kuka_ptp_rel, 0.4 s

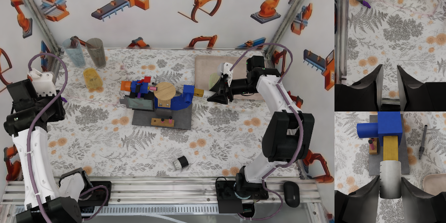R joints -3 94 74 -56 -66 -76, 332 -184 195, 15 91 -39, 99 -16 1, 32. L joints 23 54 60 -53 11 14, 236 374 232, 71 6 -71, 9 -100 0, 22. Camera -172 7 954, 49 -2 -87, -1 -100 2

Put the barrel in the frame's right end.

R: PTP_REL {A1 -0.04, A2 1.04, A3 3.11, A4 -5.66, A5 2.06, A6 -4.78}
R: GRIP(0.0)
L: GRIP(21.1)
